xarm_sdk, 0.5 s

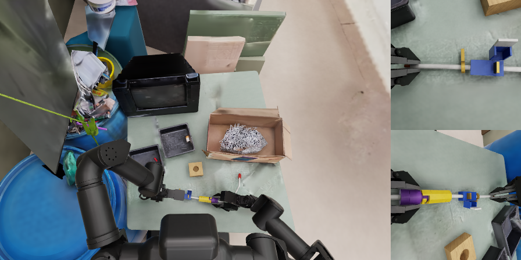R 235 -130 20, 9 70 -71, 99 -14 0, 26. L 267 143 22, 13 -3 -99, -99 11 -13, 7. Camera 76 -7 1314, 38 -1 -92, 2 -100 2
right.set_servo_cartesian([235.2, -130.3, 20.1, -179.8, -44.6, 82.1])
right.set_gripper_position(206)
left.set_servo_cartesian([267.4, 143.0, 22.1, -172.5, -0.6, -96.4])
left.set_gripper_position(59)

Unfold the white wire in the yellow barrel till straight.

right.set_servo_cartesian([235.1, -130.3, 20.2, -179.8, -44.6, 82.1])
right.set_gripper_position(0)
left.set_servo_cartesian([268.1, 143.2, 22.1, -172.6, -0.6, -99.5])
left.set_gripper_position(0)
